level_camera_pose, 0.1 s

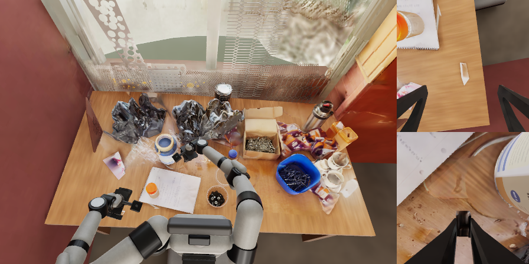R -81 1280 571, -22 96 -15, -59 -1 81, 17. L -361 1099 250, 0 100 0, -24 0 -97, 88. Camera 1335, 0 86 52, 100 1 0
R480820393478596485441499581017 L410775312500600500476500403088

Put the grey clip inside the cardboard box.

R480820393479597485442500581004 L410775312500600500476500403090
